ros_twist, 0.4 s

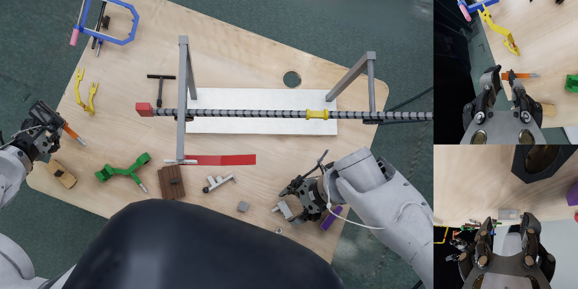R 273 -152 26, -38 35 -86, -65 -76 -2, 62. L 251 445 92, 75 0 -67, -31 -88 -35, 14. Camera 193 9 1092, 15 6 -99, 37 -93 0

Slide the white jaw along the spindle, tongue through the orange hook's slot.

right_twist: {linear: {x: -0.005, y: 0.003, z: -0.010}, angular: {x: 0.00, y: 0.00, z: 0.00}}
right_gripper: {position: 0.007}
left_twist: {linear: {x: 0.000, y: 0.000, z: 0.000}, angular: {x: 0.00, y: 0.00, z: 0.00}}
left_gripper: {position: 0.000}
